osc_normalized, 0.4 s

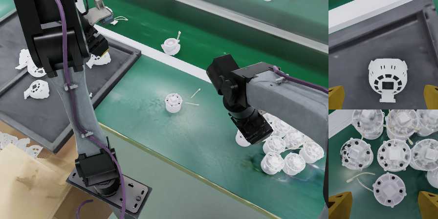R 284 -42 90, 39 -28 -88, -62 -78 -3, 66. L 359 486 88, 34 -12 -93, -40 -91 -3, 79. Camera -133 8 698, 49 24 -84, 43 -90 0

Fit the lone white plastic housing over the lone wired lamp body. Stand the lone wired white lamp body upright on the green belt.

[0.000, -0.001, -0.003, -0.008, -0.005, 0.003, -0.40, 0.006, 0.008, -0.001, 0.007, -0.008, 0.000, -0.68]
